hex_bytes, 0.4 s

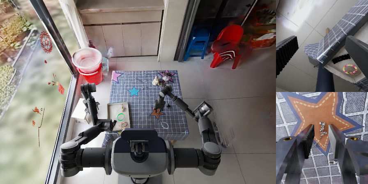R 182 1366 662, -1 100 0, 99 1 -14, 25. L -412 1243 605, 1 100 -9, 75 5 65, 74. Camera 1401, -1 84 55, 100 1 0

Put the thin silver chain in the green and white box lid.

80A8198C1800800800A2C80080080080080080004C
